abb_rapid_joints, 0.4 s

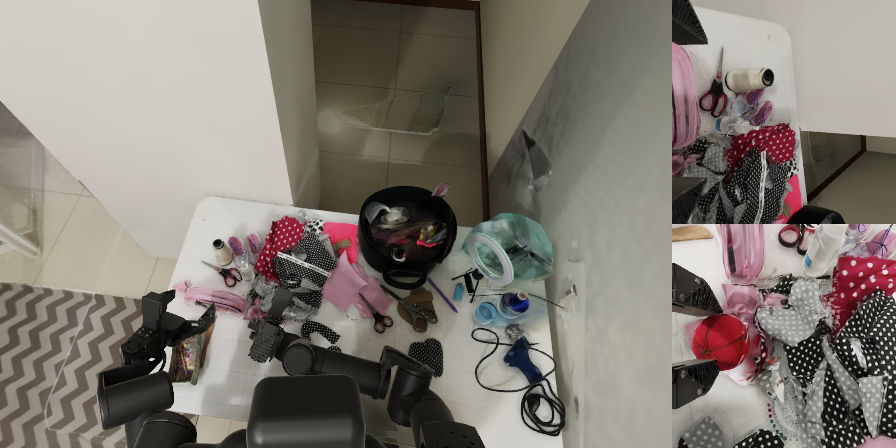R joints -34 -3 75 -92 -102 -8 -80, 348 166 65, 36 19 -91, -27 -91 -30, 40. L joints 21 13 27 -154 -7 72 -48, 378 328 234, 79 -22 -57, -27 -96 -1, 108. Camera 55 -46 1269, 47 2 -88, 5 -100 0
T_ROB_R: MoveAbsJ [-33.9,-2.9,75.4,-92.5,-102.5,-7.9,-79.9], vmax, fine, tool0;
T_ROB_R: g_MoveTo 40.0;
T_ROB_L: MoveAbsJ [21.1,12.7,27.1,-153.6,-6.6,72.2,-48.3], vmax, fine, tool0;
T_ROB_L: g_MoveTo 108.0;

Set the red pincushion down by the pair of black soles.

T_ROB_R: MoveAbsJ [-35.5,-3.6,77.3,-96.6,-103.2,-10.0,-83.0], vmax, fine, tool0;
T_ROB_R: g_MoveTo 30.7;
